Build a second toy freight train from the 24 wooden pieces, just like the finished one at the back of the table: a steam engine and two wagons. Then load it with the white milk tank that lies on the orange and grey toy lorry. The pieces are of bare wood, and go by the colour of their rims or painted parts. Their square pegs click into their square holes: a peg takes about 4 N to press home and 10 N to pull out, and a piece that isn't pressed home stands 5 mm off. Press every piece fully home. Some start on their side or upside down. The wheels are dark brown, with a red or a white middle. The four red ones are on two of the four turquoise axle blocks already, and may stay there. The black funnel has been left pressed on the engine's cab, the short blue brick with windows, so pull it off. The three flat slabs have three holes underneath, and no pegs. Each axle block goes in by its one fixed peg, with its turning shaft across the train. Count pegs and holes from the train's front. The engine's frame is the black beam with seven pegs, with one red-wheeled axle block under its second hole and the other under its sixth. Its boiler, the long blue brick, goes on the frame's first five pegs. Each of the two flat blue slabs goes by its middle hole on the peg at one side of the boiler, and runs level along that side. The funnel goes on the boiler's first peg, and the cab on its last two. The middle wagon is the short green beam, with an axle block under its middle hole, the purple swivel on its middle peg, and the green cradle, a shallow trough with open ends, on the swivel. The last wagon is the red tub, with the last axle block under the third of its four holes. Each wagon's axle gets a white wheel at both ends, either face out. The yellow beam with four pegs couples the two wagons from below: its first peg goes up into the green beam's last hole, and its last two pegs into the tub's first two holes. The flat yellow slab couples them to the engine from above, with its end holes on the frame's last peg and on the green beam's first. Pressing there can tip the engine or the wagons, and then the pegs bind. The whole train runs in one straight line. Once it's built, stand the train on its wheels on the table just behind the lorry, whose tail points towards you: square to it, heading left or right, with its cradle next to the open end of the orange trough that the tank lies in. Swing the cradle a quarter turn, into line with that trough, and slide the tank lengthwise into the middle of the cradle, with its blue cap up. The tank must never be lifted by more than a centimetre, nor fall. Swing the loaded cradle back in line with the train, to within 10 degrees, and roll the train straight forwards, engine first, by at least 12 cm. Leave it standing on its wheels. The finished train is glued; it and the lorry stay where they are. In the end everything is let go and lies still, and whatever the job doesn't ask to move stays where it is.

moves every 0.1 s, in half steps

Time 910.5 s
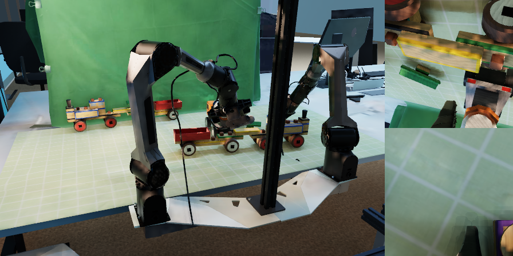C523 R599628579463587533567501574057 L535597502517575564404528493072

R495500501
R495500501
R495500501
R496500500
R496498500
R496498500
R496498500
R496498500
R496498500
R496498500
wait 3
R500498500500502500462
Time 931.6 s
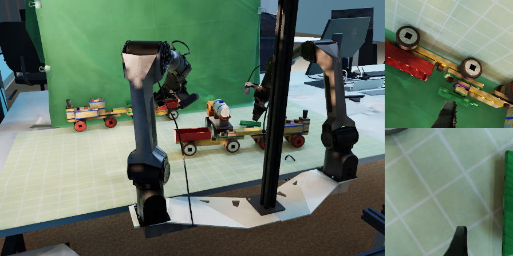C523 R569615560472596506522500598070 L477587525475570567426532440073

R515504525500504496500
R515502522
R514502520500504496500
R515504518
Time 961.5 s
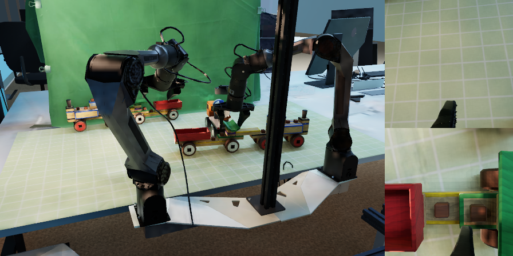C523 R535606510491596527599505516064 L472573495471567569595513528073

R510512494
R513512494
R513512494
R514492487
R516472481
R517456482499500495508
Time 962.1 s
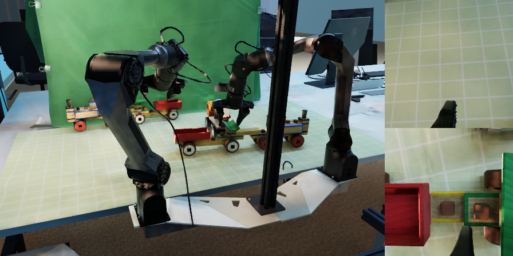C523 R534602510488595528598507516066 L472573495471567569595513528073

R520450482497502494508
R511452513503504495505
R502454545508504498500
R496464567513504498500
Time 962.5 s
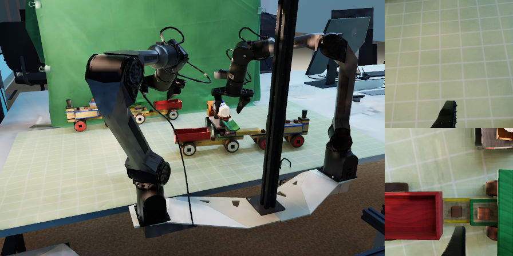C523 R532591513485593533598510515072 L472573495471567569595513528073

R496476579514504496500
R501492574511504493500
R506510577512504488500
R508520574512502488500
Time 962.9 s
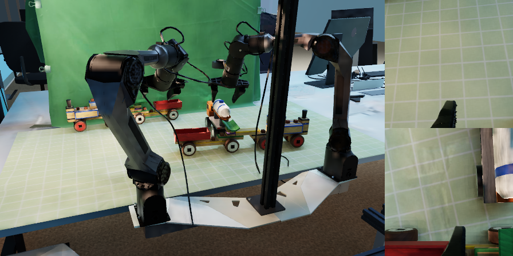C523 R530586526485589542598510514072 L472573495471567569595513528073

R508528570510502487500
R507528555506500490500
R507528543503498490500
R509530536502498492500
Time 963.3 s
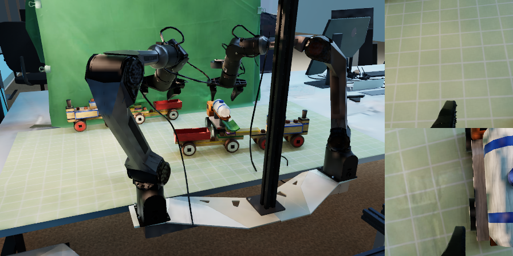C523 R530588536487587547599507515072 L472573495471567569595513528073

R511532529501498491500
R509532524501500491500
R511532518499500490500
R511530518499500490500
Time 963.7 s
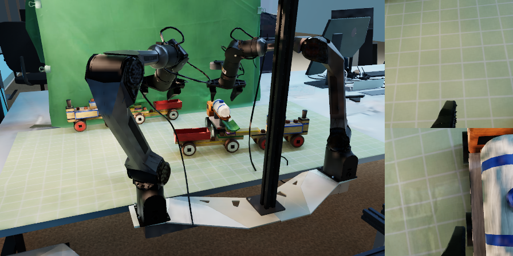C523 R530589540488586550599505515072 L472573495471567569595513528073

R511528518498500492500
R511528518498500492500
R510528515498500492500
R509526508498500492500
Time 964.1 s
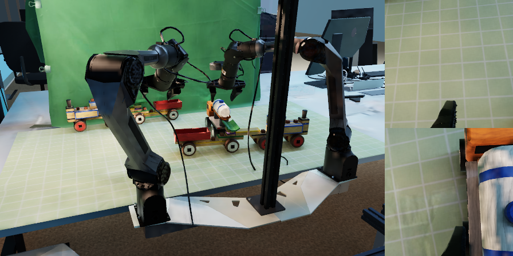C523 R531590543489585551599504516072 L472573495471567569595513528073

R510524503497500494500
R509522501497500494500
R510524499494500494500
R511524497495500493500
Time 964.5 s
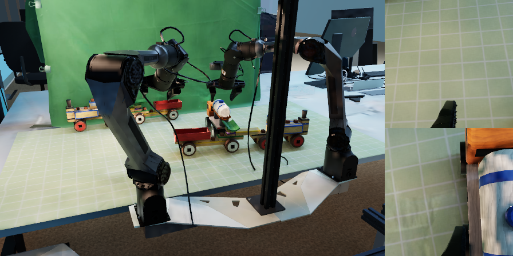C523 R530590543488585551599504516072 L472573495471567569595513528073

R511524497495500493500
R509524496494500494500
R509524496494500494500
R509524496494500494500
R511524497495502493500
R511524497495502493500
R509522496494502494500
R509522496494502494500
R512520495494502494500
R512520495494502494500
R511538502495500493500
R510554506495500493500
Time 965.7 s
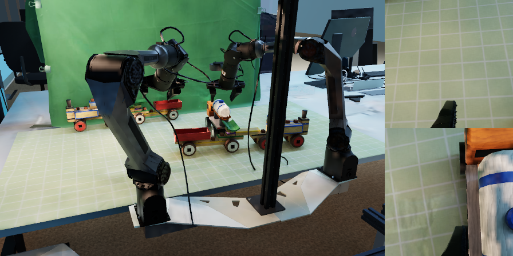C523 R531592544489585551599503516072 L472573495471567569595513528073

R510552506495500493500
R509552508497502494500
R509548508497502494500
R509546508499502495500
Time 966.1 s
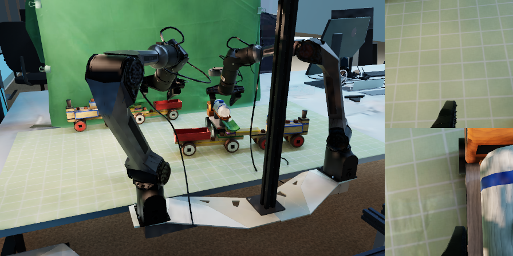C523 R530596545489585551599502517072 L472573495471567569595513528073

R510538506497502494500
R510536506496502495500
R510534506496502495500
R509534505496502495500
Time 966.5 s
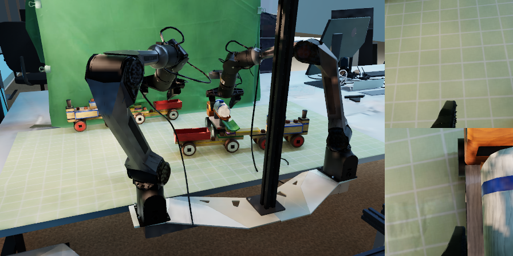C523 R530600547489585551599502517072 L472573495471567569595513528073

R510536503496502495500
R510536503496502495500
R511534504496502495500
R511530502496502495500
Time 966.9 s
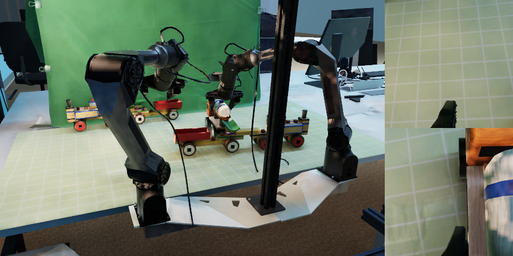C523 R530602548489585551598502517072 L472573495471567569595513528073

R512524500497502494500
R513522498497502494500
R511520497496502495500
R512520495496502495500
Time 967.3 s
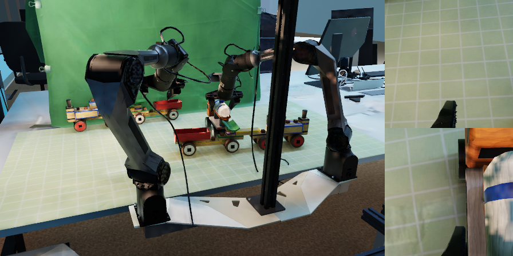C523 R530602548489585552598502517072 L472573495471567569595513528073

R512520495496502495500
R512522495496502495500
R512520495496502495500
R512520495496502495500
R511520497496502495500
R511520497496502495500
R512518495496502495500
R512520495496502495500
R511520497496504495463
R511520497496504495463
R512518495496502495477
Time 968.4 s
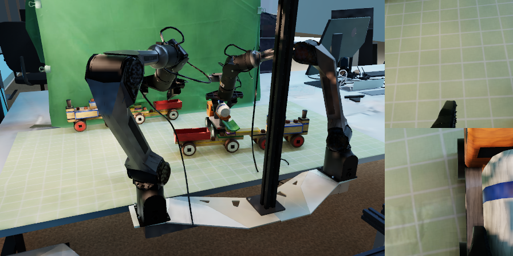C523 R530603548490585552599502517048 L472573495471567569595513528073

R510518494496502495489
R510518494496502495489
R510518494496502495489
R510518494496502495490
R510518494496502495490
R510518494496502495490
R510518494496502495490
R509518496496502495490
R509516496496502495490
R509516496
R509516496
R509516496
R509516496
R509516496
R509514496
R509514496
R506512497
R506512497
R506512497
R506512497
R506512497
R506512497
R506512497
R506512497
R506512497
R504510493
R504510489
R504508486
R506510482
R507510481
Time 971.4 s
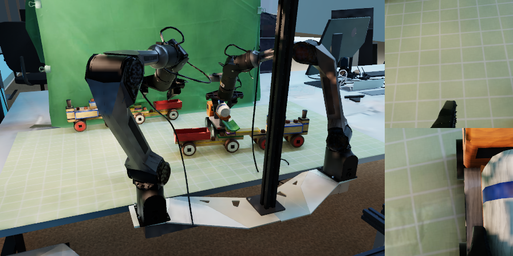C523 R531602548489585552599503516048 L472573495471567569595513528073

R507510476
R506510474496498495490
R507510472496498495490
R507510472496498495490
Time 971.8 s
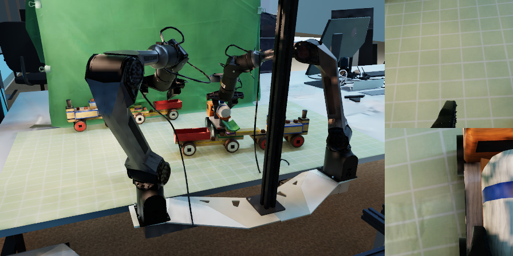C523 R531602547489585552599502517048 L472573495471567569595513528073

R508510470
R507510476
R507510481
R507510483
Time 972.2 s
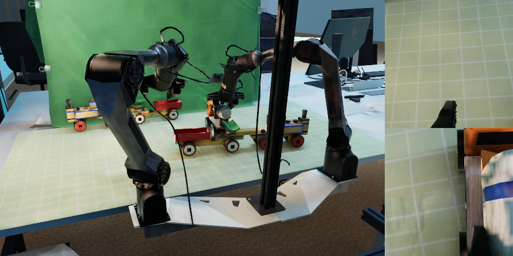C523 R531603545489585552599503517048 L472573495471567569595513528073

R507510483
R506510485
R506510485496500495490
R506510485496500495490
R506510485496500495490
R506510485
R506510485496500495490
R506508485
R504508489
R506508490
R506508490
R506508490
R506508490
R506508490
R505508491
R504506493
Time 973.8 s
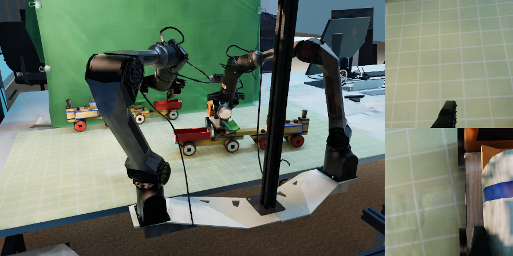C523 R531603544489585552598502517048 L472573495471567569595513528073

R504506493
R504506493
R504506493
R506506494
R505506496
R505506496
R505506496
R505506496
R505506496
R505506496
R502506497
R504506498
R504506498
R504506498
R502506497
R505504484
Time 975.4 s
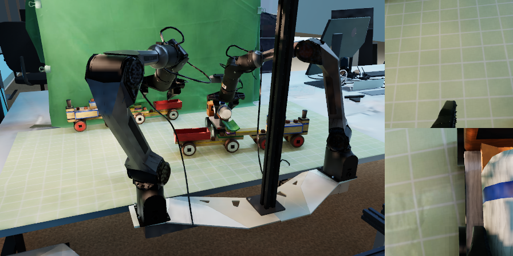C523 R531603544489585552598502518048 L472573495471567569595513528073

R508502470
R507500460
R506500457
R505498459
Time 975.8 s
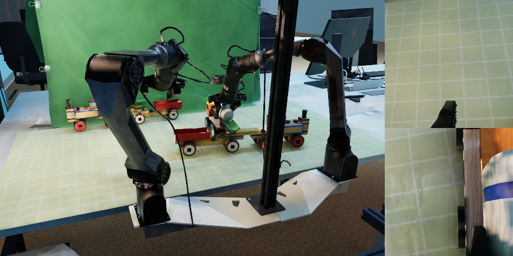C523 R532603537490586551598501518048 L472573495471567569595513528073

R504500461
R504500461502504501490
R504500461
R503500460
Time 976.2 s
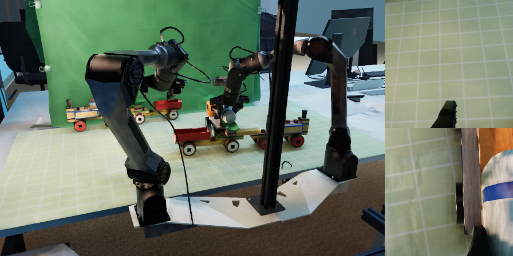C523 R534603531491586551599500517048 L472573495471567569595513528073

R503500460
R503500460
R501500459
R500500461
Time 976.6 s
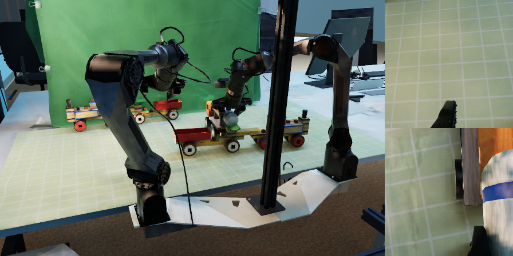C523 R535603524492586551599500516048 L472573495471567569595513528073

R501498463
R498500476
R496498484
R495500485
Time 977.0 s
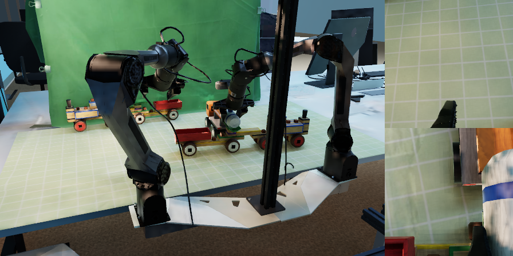C523 R536603519492586551599500515048 L472573495471567569595513528073

R493498484
R493498484
R492498486
R492498486
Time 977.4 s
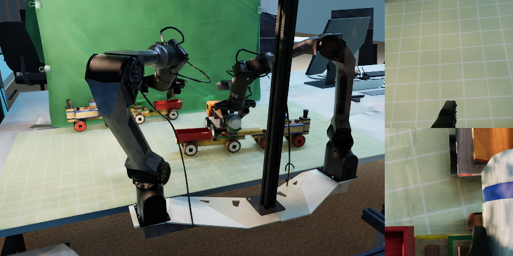C523 R537603517493586551599499515048 L472573495471567569595513528073

R488498484
R488500484499498506490
R488500488499500506490
R488500493499500506490
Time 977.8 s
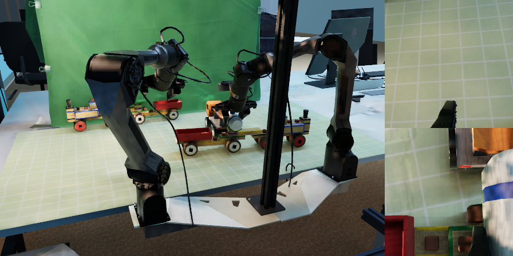C523 R538603515494585551599498515048 L472573495471567569595513528073

R486500496499498506490
R488500497499498506490
R487500499499498506490
R487500499499500506490
R487500499499498506490
R487500499499498506490
R487500499499498506490
R487500499499500506490
R487500499499500506490
R487500499499498506490
R485500498499498506490
R487500499499498506490
R486500501499488506490
R486502501499478506490
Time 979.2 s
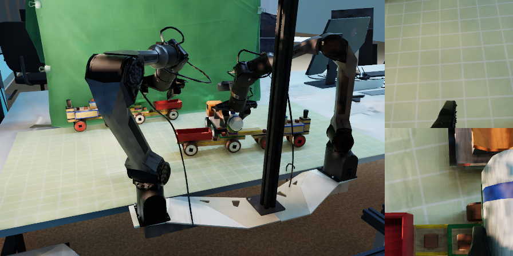C523 R538603514493586551598498517048 L472573495471567569595513528073

R482502499499464506490
R479500500499454509490
R479500500499450509490
R479498500499448509490
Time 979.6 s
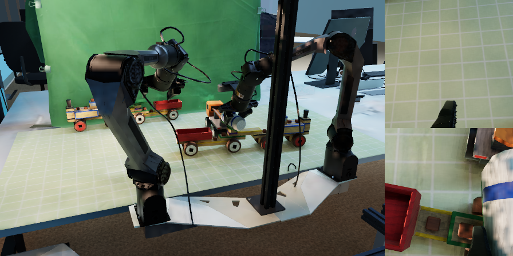C523 R538603514482586548592498539048 L472573495471567569595513528073

R480498498499448506490
R480498498500448507490
R483498497500446507490
R485498498501446505490
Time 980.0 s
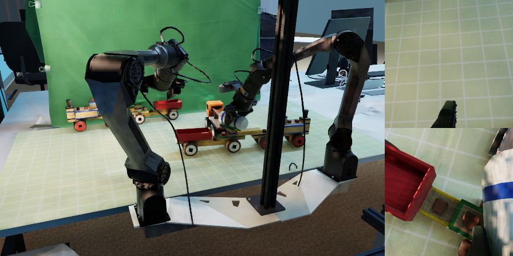C523 R537603513469586540578499563048 L472573495471567569595513528073

R487498499501448505490
R488498500502448504490
R488498500502448504490
R488498500504448505490
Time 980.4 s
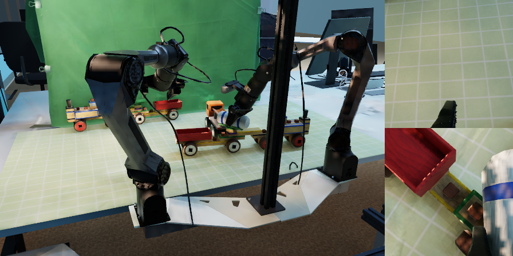C523 R537603513458586530558500581048 L472573495471567569595513528073

R491498499505448503490
R495498501505448503490
R499498502504448500490
R502500501505448499490
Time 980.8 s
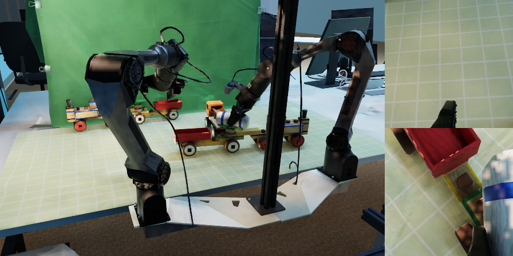C523 R537603513450585518534500594048 L472573495471567569595513528073

R502500501504448498490
R502502501504448498490
R504502500504446498490
R504502500504446498490
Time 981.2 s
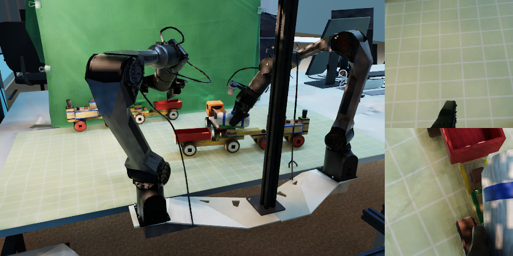C523 R537603512447585505508499600048 L472573495471567569595513528073

R504502500503450495490
R504502500503454495490
R506502501503468495490
R506504501502482497490
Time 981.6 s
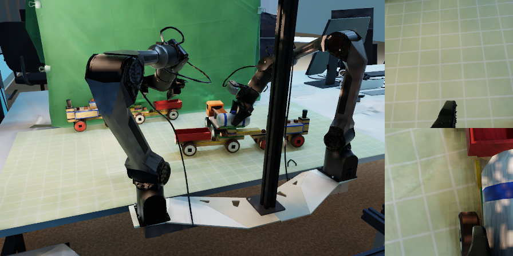C523 R537603512447585495488498599048 L472573495471567569595513528073

R506504501502490497490
R505504503502494497490
R505504503502496497490
R505504503502496497490
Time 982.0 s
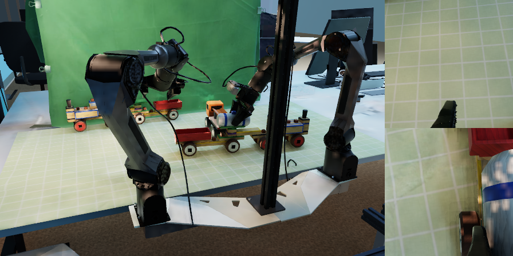C523 R537603512447585494486498599048 L472573495471567569595513528073

R505504503502496497490
R505504503500496496490
R503504502500496496490
R505504503
R503504502503496495490
R503504502503496495490
R503504502
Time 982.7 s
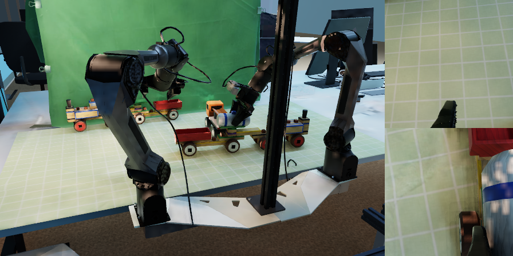C523 R537603512447585494486498599048 L472573495471567569595513528073

R503504502502496497522
R503504502502496497522
R502500504502498497515
R497486517508500502500
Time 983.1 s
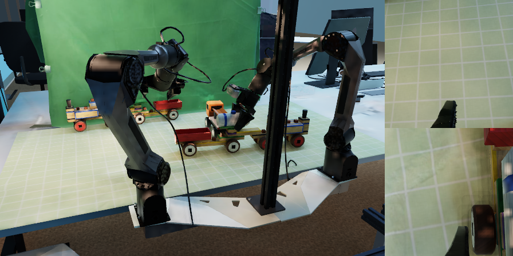C523 R539606510450586490484503599069 L472573495471567569595513528073

R496484519510502503500
R494484518510502503500
R494484518510502503500
R507464520510502503500
R517444522510500503500
R526428522510500503500
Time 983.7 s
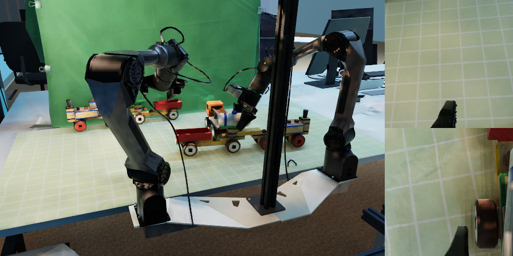C523 R541604509453587487483505598069 L472573495471567569595513528073

R529414526513502505500
R514426531516504509500
R501442538517506510500
R492456542519506511500
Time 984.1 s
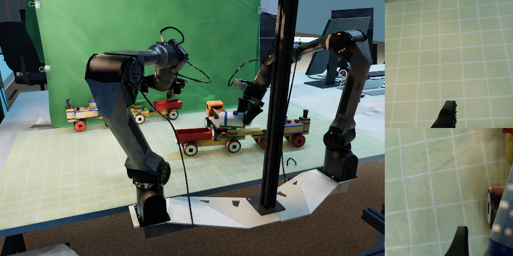C523 R545599507454587483481508598069 L472573495471567569595513528073

R488460544519508511500
R486460543521508512500
R486460543521508512500
R486460543521508512500
R486460543521508512500
R486460543521508512500
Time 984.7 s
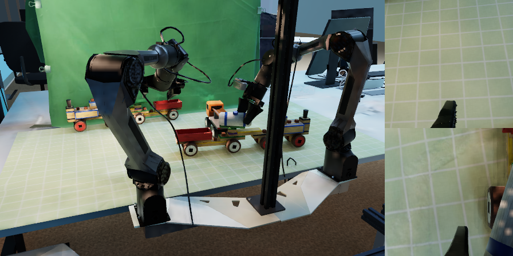C523 R545599507454587484481508598069 L472573495471567569595513528073

R486460543521508512500
R490466538517506510500
R493478528512506507500
R494490518507504504500
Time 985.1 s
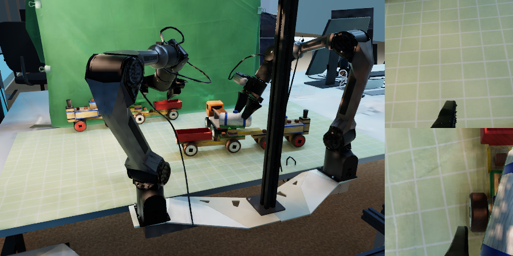C523 R544595511451586490482502598069 L472573495471567569595513528073

R497496512
R497496512
R497496510
R497496510
R497496510
R497496510
R497496510
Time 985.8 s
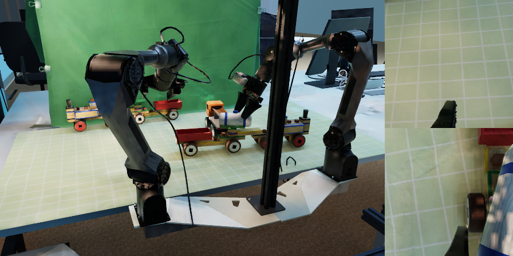C523 R544595511450586490483501598069 L472573495471567569595513528073

R498496508
R499496506
R500498504
hold
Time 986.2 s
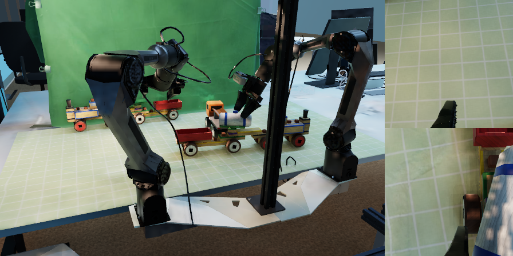C523 R544594512450586492483500599069 L472573495471567569595513528073

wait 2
R503500499495508504500
R504500498491516508500
R506502497485524514500
R507504492481528517500
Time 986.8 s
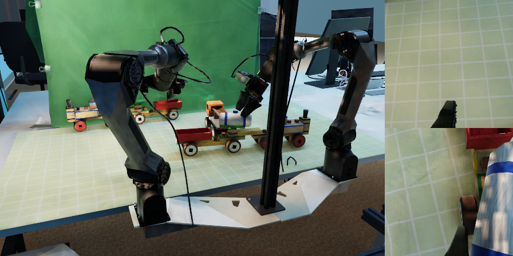C523 R545594513445583493492502600069 L472573495471567569595513528073

R508504493480532518500
R507504495479534520500
R508504498482532519500
R507504500484528516500
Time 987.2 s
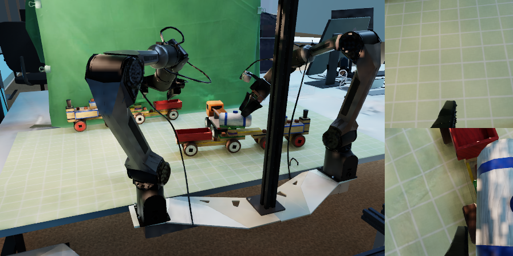C523 R546594513436577497509511599069 L472573495471567569595513528073

R504502498488518512500
R500502496493510505500
R499504495495504501500
R500504493
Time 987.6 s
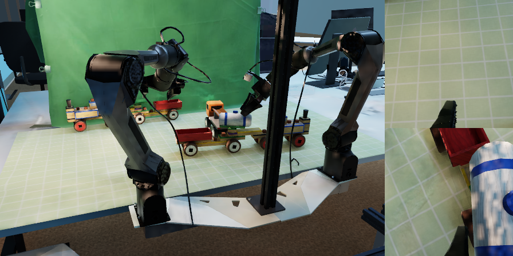C523 R547594513434575499514514598069 L472573495471567569595513528073

R500504493
R500504493
R500504493
R500504493
R500504493
R500504493
R500504493
R499504495
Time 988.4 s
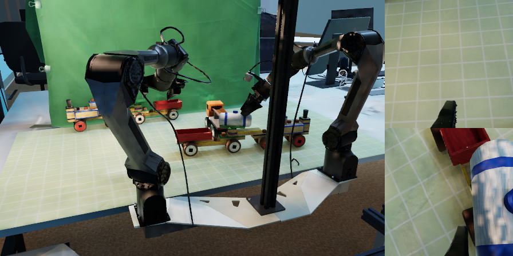C523 R547594513434575499515515598069 L472573495471567569595513528073

R499502497
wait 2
R486514496499498502500
R475524495
R470530496
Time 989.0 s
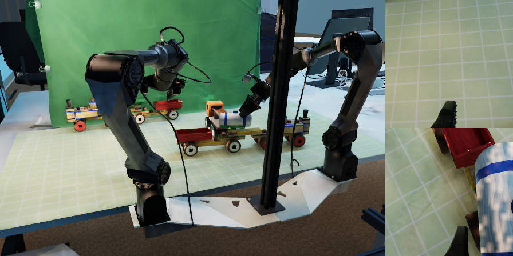C523 R545596512433574498514516598069 L472573495471567569595513528073

R477526500500498500500
R481522501
R483522502
R484522500
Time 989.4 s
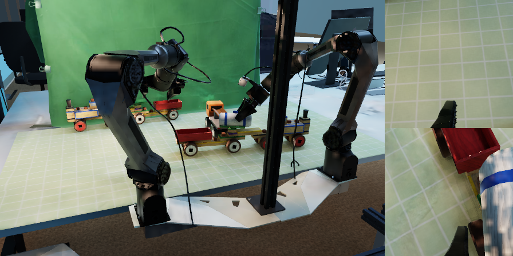C523 R542599512433574498514516598069 L472573495471567569595513528073

R486522501
R488520500
R488518500
R488520500
